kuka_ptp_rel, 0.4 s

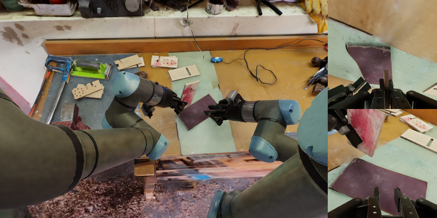R joints 58 -78 145 -166 -47 99, 475 -227 38, 45 53 -72, 78 -62 3, 28. L joints 46 -62 120 -188 -110 13, 490 -110 80, 20 -66 -72, 91 41 -11, 7. Camera 100 4 742, 48 -5 -87, -6 -100 2

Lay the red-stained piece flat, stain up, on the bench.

R: PTP_REL {A1 4.45, A2 -4.97, A3 -1.13, A4 0.61, A5 -3.39, A6 -4.29}
R: GRIP(39.2)
L: PTP_REL {A1 4.60, A2 -3.01, A3 -9.97, A4 31.05, A5 -6.72, A6 10.02}
L: GRIP(0.1)
